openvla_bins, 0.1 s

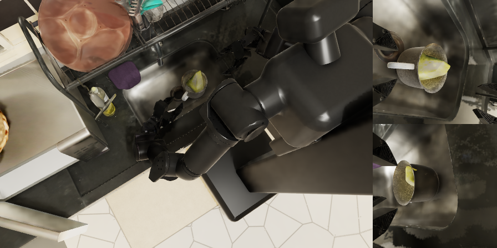R 160 -268 1241, -61 40 69, 34 91 -24, 68. L -48 -107 1284, 48 -56 68, 83 54 -14, 46. Camera 1216, 0 -25 -97

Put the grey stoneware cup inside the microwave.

128 128 128 128 128 128 169 130 127 129 127 128 130 112
